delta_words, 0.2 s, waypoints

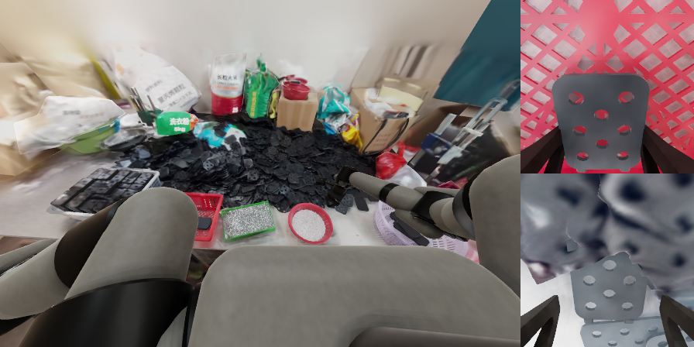R 382 657 434, 0 100 -1, 66 0 75, 74. L -417 662 324, 0 100 0, -7 0 -100, 54. Base. Camera 677, 0 72 70, 100 0 0

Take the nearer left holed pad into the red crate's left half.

R right 0 close 1 L right 0 close 10 B500500500
